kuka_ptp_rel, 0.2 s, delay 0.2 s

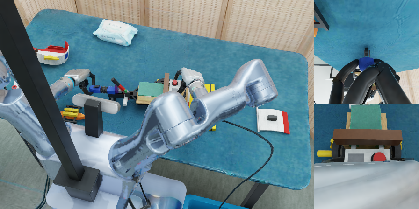R joints 49 -79 7 -95 -47 50 -8, 419 -145 111, -11 68 -73, 98 19 3, 73, tips -12 84 130, -25 143 145, -25 80 84, -39 82 69, -57 80 62. L joints -49 -92 -1 -110 20 87 32, 357 183 66, 13 -70 -71, 98 18 0, 27, tips 26 93 114, 56 115 139, 46 80 85, 53 84 62, 67 80 48. Camera -353 -277 1058, 57 15 -80, 27 -96 1

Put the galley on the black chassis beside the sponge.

R: PTP_REL {A1 0.05, A2 0.47, A3 0.12, A4 -0.02, A5 -1.12, A6 -1.44, A7 1.55}
R: GRIP(27.5)
L: GRIP(0.0)
